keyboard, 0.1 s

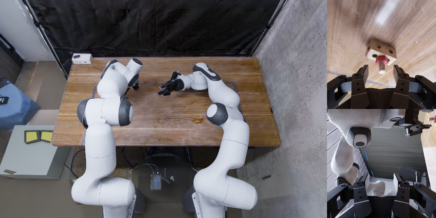R -17 1063 687, -83 -27 -50, -23 96 -14, 46. L -314 1177 691, -49 82 -30, 51 0 -86, 46. Camera 1246, 0 89 46, 100 0 0

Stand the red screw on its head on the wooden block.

L> d2 r15 w1
